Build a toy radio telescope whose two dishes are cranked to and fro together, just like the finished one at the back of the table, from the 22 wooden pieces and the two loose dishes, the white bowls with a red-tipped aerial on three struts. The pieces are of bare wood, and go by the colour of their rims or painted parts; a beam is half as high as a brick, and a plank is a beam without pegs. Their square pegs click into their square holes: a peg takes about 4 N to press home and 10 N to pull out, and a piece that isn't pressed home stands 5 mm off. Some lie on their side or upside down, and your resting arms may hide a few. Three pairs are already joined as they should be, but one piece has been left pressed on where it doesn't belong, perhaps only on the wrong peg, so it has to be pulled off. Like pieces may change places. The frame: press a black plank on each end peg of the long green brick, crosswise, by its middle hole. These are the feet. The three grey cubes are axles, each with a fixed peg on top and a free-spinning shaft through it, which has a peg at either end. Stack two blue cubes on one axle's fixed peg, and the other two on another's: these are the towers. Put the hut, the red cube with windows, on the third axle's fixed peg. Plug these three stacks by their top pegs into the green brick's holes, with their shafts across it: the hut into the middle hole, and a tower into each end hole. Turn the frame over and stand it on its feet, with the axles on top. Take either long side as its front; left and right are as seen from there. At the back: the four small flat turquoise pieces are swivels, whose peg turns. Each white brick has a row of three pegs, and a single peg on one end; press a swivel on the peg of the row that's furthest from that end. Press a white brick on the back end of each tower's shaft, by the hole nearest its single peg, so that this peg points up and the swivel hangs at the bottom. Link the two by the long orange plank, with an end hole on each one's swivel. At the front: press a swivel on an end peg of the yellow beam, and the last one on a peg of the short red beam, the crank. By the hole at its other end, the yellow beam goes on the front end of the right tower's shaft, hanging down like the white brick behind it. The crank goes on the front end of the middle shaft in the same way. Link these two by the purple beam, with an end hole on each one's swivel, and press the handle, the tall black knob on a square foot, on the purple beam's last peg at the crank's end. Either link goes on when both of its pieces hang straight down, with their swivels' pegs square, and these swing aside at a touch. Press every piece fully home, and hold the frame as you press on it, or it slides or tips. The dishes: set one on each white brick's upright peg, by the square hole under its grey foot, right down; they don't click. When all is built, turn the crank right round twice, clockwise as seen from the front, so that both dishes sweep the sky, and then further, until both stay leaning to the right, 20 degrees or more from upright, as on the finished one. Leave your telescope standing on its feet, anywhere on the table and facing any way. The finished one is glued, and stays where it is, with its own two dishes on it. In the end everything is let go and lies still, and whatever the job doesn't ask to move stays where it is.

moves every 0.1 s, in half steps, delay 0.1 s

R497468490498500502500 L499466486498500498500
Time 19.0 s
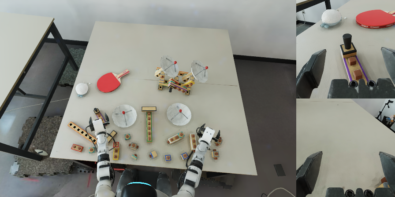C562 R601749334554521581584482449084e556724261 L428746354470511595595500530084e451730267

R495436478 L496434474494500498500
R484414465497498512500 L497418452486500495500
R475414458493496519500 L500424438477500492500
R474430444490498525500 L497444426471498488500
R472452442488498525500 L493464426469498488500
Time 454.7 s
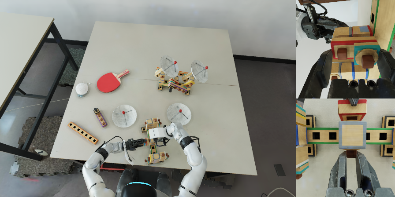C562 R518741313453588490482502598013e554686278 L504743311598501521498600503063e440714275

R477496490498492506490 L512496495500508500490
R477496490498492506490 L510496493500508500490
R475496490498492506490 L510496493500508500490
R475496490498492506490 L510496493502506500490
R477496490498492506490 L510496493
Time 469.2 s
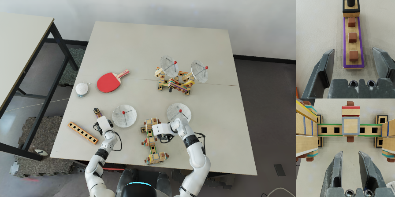C562 R522728313453587489481503598023e554678276 L434758347454551573584499554058e442719273

L492512507
L492512505
L494514506
L495516508
L494510506
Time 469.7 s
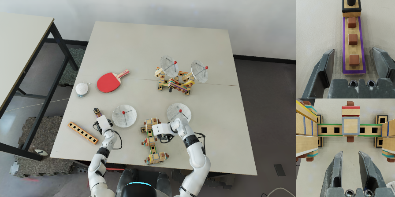C562 R522728313453587489481503598023e554678276 L433760349454551573584498554058e445720274

L496506502500500502460
L500504500500500502460
L502504500500502500460
L502504498498502500469
L502504498498502500469
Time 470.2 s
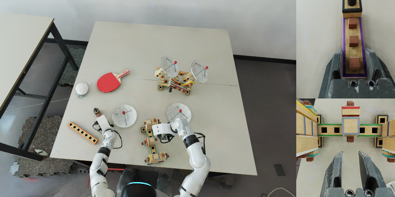C562 R522728313453587489481503598023e554678276 L432761350454550573584498554032e446720275

L500504498498500502469
L498504496
L498504496
L500504498
L500504498
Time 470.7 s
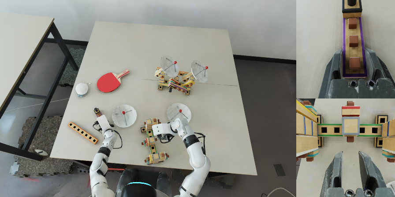C562 R522728313453587489481503598023e554678276 L432761350454550573584499554032e446720275

L498504498
hold
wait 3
L501476492498504498490
L501448484498508498490
L517430461500522496490
